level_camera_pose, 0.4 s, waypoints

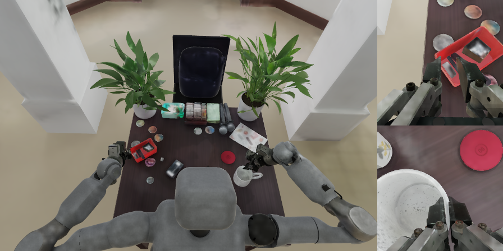R 327 1176 513, -39 91 14, 37 1 93, 7. L -310 1117 589, 1 70 71, 100 0 -1, 19. Camera 1286, 2 83 56, 100 -2 0
R582794378461591514537501593007 L423779397501570571600500499019

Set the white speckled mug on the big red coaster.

R571795408461591515537500593000
